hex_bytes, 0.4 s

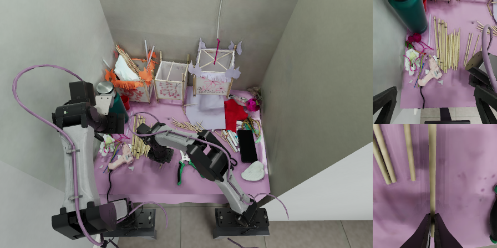R -101 900 359, -1 100 -6, 95 -1 -31, 4. L -268 625 387, -1 89 45, 100 1 -1, 90. Camera 932, 1 85 53, 100 -1 0

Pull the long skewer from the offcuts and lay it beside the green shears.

80A8038568068017F3FFF800800800800800800000
